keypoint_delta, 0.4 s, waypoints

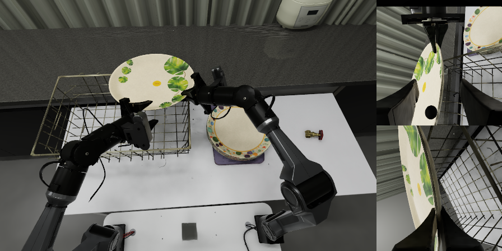R -11 536 407, -76 49 43, 33 86 -39, 3. L -114 497 305, 57 39 73, 15 82 -55, 58. Camera 865, 0 88 47, 100 0 0

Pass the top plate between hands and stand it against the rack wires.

R499499501503506496501498500 L516511520498487509502512492
